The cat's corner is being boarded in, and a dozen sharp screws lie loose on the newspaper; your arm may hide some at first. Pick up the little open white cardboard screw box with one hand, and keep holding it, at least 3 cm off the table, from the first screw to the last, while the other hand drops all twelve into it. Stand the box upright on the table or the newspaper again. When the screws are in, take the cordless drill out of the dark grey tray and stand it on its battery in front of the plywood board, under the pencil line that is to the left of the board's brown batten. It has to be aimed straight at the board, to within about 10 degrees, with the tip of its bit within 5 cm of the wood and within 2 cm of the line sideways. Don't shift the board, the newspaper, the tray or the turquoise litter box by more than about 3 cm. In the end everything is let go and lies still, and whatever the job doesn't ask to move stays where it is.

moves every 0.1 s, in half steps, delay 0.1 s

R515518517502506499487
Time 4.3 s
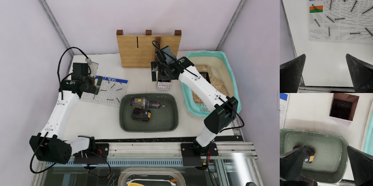C559 R525684383486579560599506515086 L419688367484572567593534486086

R533538535502512499487
R536544542502516499491
R546544558507518501487
R546542567512518501487
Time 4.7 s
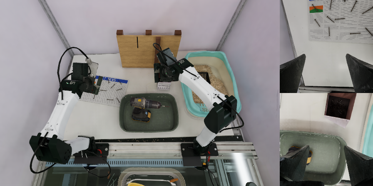C559 R529690384490580559599504511072 L419688367484572567593534486086

R541540562511516499491
R546542567510516497487
R544538568512514497487
R547538564511512495491
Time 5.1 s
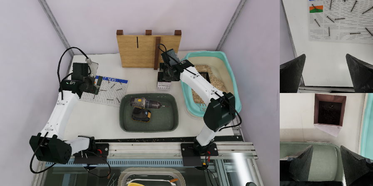C559 R535697391494580560600505503053 L419688367484572567593534486086

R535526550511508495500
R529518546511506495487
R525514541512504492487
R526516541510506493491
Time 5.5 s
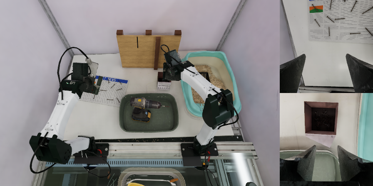C559 R539703396497579561600504499041 L419688367484572567593534486086

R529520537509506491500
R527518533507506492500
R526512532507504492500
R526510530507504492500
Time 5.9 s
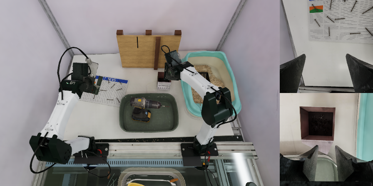C559 R541706399499578562600503498036 L419688367484572567593534486086

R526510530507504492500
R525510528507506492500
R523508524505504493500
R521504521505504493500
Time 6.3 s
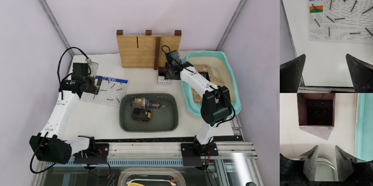C559 R542707401500578563600502497036 L419688367484572567593534486086

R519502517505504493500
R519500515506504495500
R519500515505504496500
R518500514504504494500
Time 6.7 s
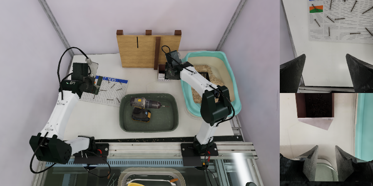C559 R543708402501577563600501497036 L419688367484572567593534486086

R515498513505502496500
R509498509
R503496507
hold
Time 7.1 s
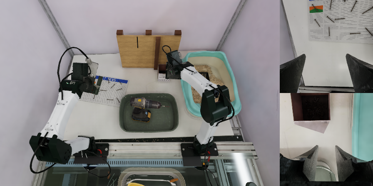C559 R545708403503576564600499496036 L419688367484572567593534486086

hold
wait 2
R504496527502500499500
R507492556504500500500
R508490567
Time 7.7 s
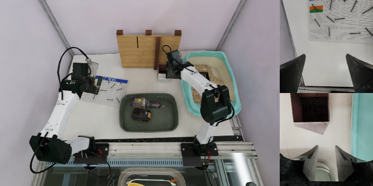C559 R545708404504576565600499496036 L419688367484572567593534486086

R506482586510498502500
R502476590512494503500
R495472582513494505500
R494488583513492505500
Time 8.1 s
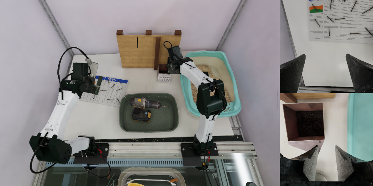C559 R549710416506575566600497494036 L419688367484572567593534486086

R493504581513492505500
R489502570512492506500
R488516557510492506493
R485522543510492506493
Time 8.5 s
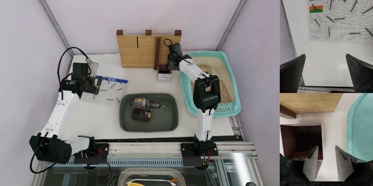C559 R550714426507573568600496495035 L419688367484572567593534486086

R482528536511492508493
R484542530508494507500
R485560520505494506495
R486570516503496505500
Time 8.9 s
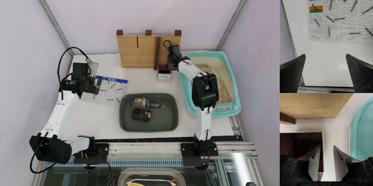C559 R550721430505571570600496496027 L419688367484572567593534486086

R486548513503496505493
R486520513503496507495
R486498511505496506477 L517514521495492494492
R489496505503496505480 L534526542490482485492
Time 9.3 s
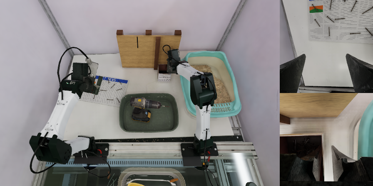C559 R550727431504571570600497496016 L419688367484572567593534486085

R493496503502498504488 L540530554489478481494
R498496501 L546526562491472478492
R498496501 L546522562496468478492
R497496499 L542514560498468479494
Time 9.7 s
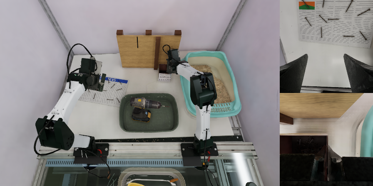C559 R549727431503571570600499497003 L425696374484580557596526490074

R498470496 L543522561495466480491
R499444494 L544528563493462481492
R500430491 L542522560494464483494
R493408486501494502498 L544528559492464484492
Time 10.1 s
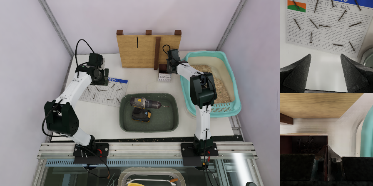C559 R549727431503571570600499497003 L433702383484585550599516503063

R485386483504490503498 L542532555490462485492
R481374483506488504498 L540526554492464488494
R452374479511478508498 L541532553490462489491
R422378482517468512498 L545534552488460490492
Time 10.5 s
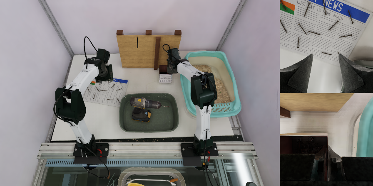C559 R550726427504576565600496499003 L440708392484589542598510517054

R408380489523464515498 L541528549489462492494
R419382502527470518498 L526516530493472495491
R404390495527466523498 L524520526491470495492
R395396493526464525498 L530524534489466496494
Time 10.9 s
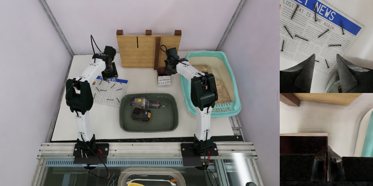C559 R543724423495578562599497512003 L446715400483593533594506532039

R396400493526464525498 L535526545491466495500
R380398491526460530498 L538546542485464496492
R398394501527468529498 L524534513487472500492
R391390500527466533498 L525532519487468500494
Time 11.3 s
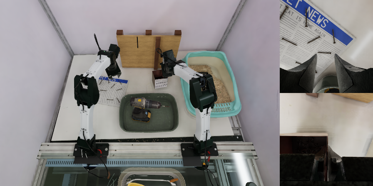C559 R534726419484580558597501525003 L453721409482595526589505546031

R401388502529468533498 L522526514489472501500
R386388495527464538498 L519540517491474500500
R399388498527470533498 L510536497492482502500
R391386495525468537498 L503542488491486504500
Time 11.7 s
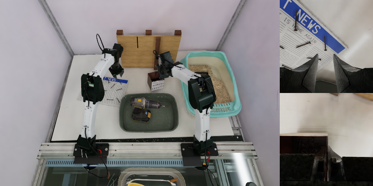C559 R526727417473578556593507535003 L456727413481596519583505555031

R410386502526476534498 L503522492497492504500
R407386501524474535498 L502534495497492504500
R419388504525478532498 L502534495497494504500
R415388499523478533498 L504524498497496504500
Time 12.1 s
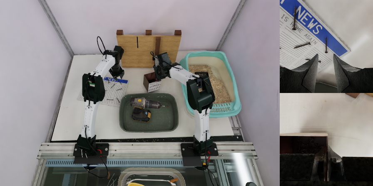C559 R520726415466577554591511541003 L456729412481596518581506558031

R412390498524476535498 L503516501
R410390497522476536498 L502510499
R411392496522478536498 L503504501
R416392496521480534498
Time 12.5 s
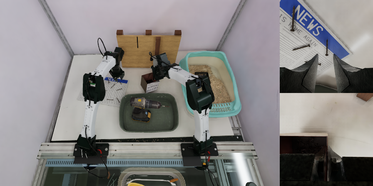C559 R515726414460575552588515546003 L456732412480597516581507558031

R421392498521480534498
R426394498520482532498
R426394498520482532498
R426396498520482532498 L497498499
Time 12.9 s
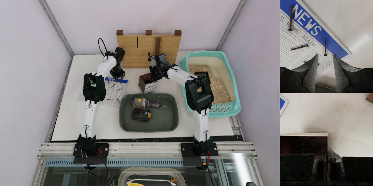C559 R511725413456574551585518549003 L457732412480597517581507559031

R429398496520484532498 L495498498
R435398498519484531498 L496500497
R440398500518486529498
R442394504518488529498
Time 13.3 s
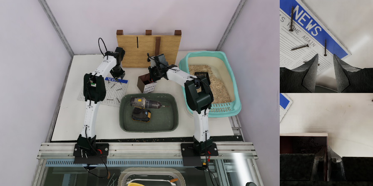C559 R509726412453573550584519551003 L457732413479596517580507559031

R444394505518488529498
R444394505518488529498
R447396506518490527498
R456404506518492523498
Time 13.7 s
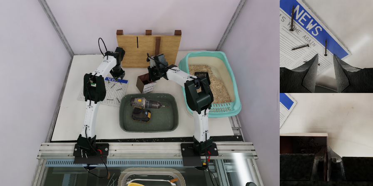C559 R506723412449570550582522553003 L456732412479596517580507559031

R469420509515494517498
R484450512510498511498
R497480512504500505498
R506510508
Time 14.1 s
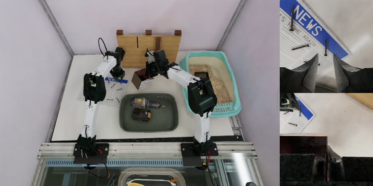C559 R500710413440560553577525558003 L456732412479596517580507559031

R509522500496502495498
R508524498496502495498
R505524497496502495498
R505522497496502495498
R505522497496502495498
R505522497496502495498
R506522499496502495498
R505522497496502495498
R506520499496502495498 L503512496500504500500
R505520497 L504526494500508500500
R504518498 L503534492500508500500
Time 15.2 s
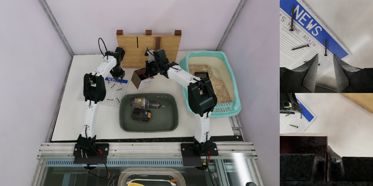C559 R500710413441561553578525558003 L456732412479596517580508559031

R504514498 L504534494500508500500
R501508497 L506518504504506498500
L509512509505506497500
L509516509505506497500
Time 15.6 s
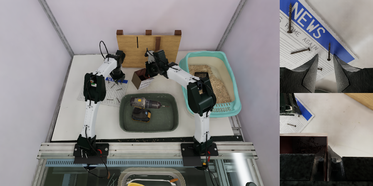C559 R501712413442562553578525557003 L456737411478596514581510558031

L507522505505504497500
L506528504505504497470
L507532505504504498470
L502530499500504500482
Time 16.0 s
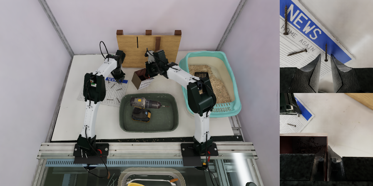C559 R501713413442562552578525557003 L457737412480596518582506558012

L493526490
L493504490502516499500
L496480491506532495500
L502458490511544490497
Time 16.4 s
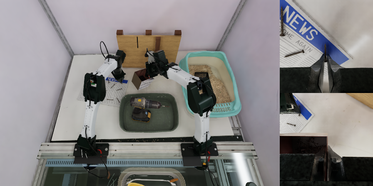C559 R501713413442563552578525557003 L458737412481596521584504555005

L511438490515552486497
L522418496520556481497
L529398506527556478497
L535390512531558476497
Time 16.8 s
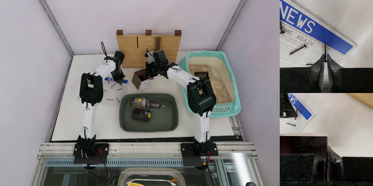C559 R501713413442563552578525557003 L459732408491596526594499534005

L535396508531558476497
L535404503527558478497
L533408499527558478497
L534408501527558478497
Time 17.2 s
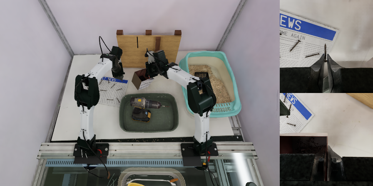C559 R501713413442563552578525557003 L462721407505594535599489513005

L535404499528558475497
L535400499528560475497
L537396498530560474497
L537392498531560476497
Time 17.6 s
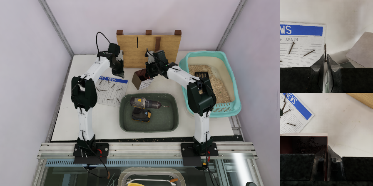C559 R501713413442563552578525557003 L465713406522590538597481488005

L538384497532560474497
L541378493532560474497
L541378489532560474497
L541382484532562474497
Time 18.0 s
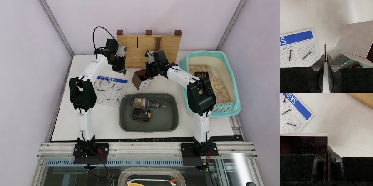C559 R501713413442563552578525557003 L469701406541583538588474460005

L543388479530562474497
L548396475527562473497
L553408472525562474497
L559436471522560476497
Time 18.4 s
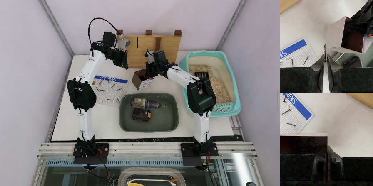C559 R501713413442563552578525557003 L472689405556574537575474439005

L561468470516554479497
L559486469511548481497
L550488474508538485497
L548484479510534484497
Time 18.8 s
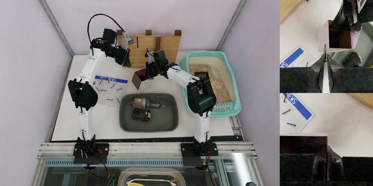C559 R501713413442563552578525557003 L477685403567569529560474424005

L540482483512530483497
L539484483512528483497
L539484483510526484497
L540488485510526484497
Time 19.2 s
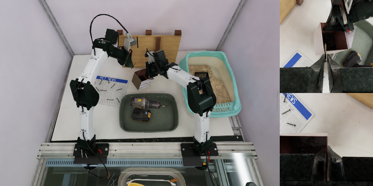C559 R501713413442563552578525557003 L480684402571566525552475419005

L540490487510526484497
L540490487510526484497
L533490491508520485497
L528486493507518488497
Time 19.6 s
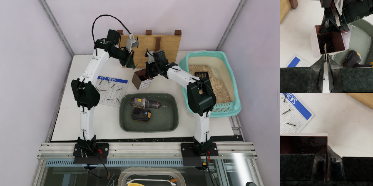C559 R501713413442562552578525557003 L483685400574564520546475415005

L522484496507514488497
L521484497507512488497
L519484493506512488497
L519484493506512488497
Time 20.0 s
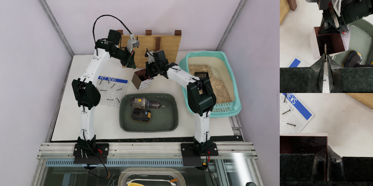C559 R501713413442562552578525557003 L484685401575564520544476414005

L519486493506510488497
L515488495505508491497
L510492497504504494497
L503494496
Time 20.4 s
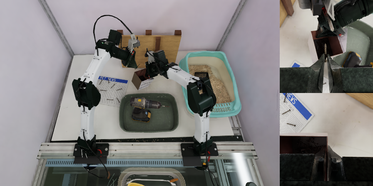C559 R501713413442562552578525557003 L486684400578560518539475412005

L497496499
L496494497
L496488497
L496488497
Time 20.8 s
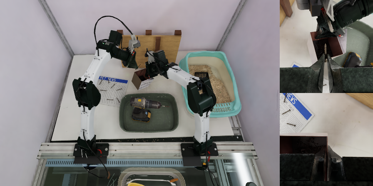C559 R501713413442562552578525557003 L486685400579559517538475411005

L496488497
L497492499
L497496499
hold
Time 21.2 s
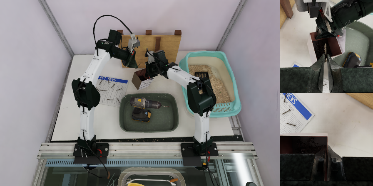C559 R501713413442562552578525557003 L486683400579559518538476411005

L498504501
hold
L512520497502502513497
L525538492507502523497
L539556488512504534497
L545568487515506540497
L529562495511502532497
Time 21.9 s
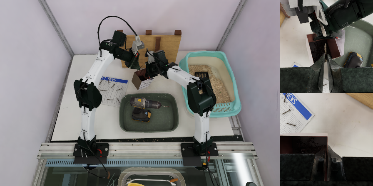C559 R501713413442562552578525557003 L491686398575564518538482409005

L508554507507498523497
L491548518503496514525
L488538521503496510525
L460526519504498509521
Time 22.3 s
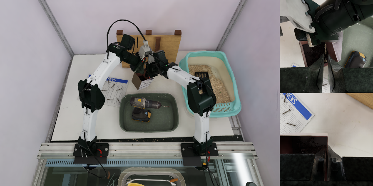C559 R501713413442562552578525557003 L495690395569570518537488408027

L433518517505498511500
L405510515505498511500
L390494511507498510500
L388484503507500510500
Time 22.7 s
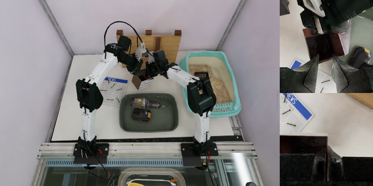C559 R501713413442562552578525557003 L487693396567572519538489408029

L395486495507504510500
L399506489503506510500
L402528485500508509500
L404538486497508508500
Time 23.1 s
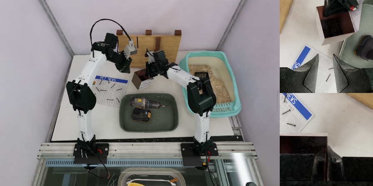C559 R501713413442562552578525557003 L469690397563574524540496408029

L419556488499508507500
L436566491501508506500
L446576490503508505500
L463580502508508503500
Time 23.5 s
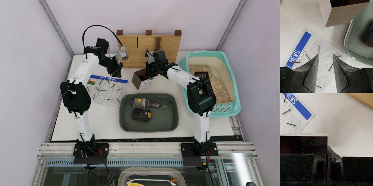C559 R501713413442562552578525557003 L458698395560577521539495408029

L472584511511506504500
L477586516512506503500
L480588519513504505500
L478588519513504505500
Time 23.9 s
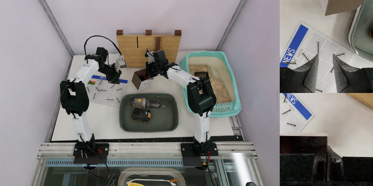C559 R501713413442562552578525557003 L454714393559578519536496407029

L477584522512502506500
L480562523512502506500
L482560522510500506500
L482562518506500508500
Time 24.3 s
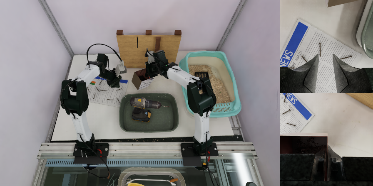C559 R501713413442562552578525557003 L453722394560577522534501406029

L481568511502500508500
L482566509499500507500
L483564506499498507500
L482562504496498506500
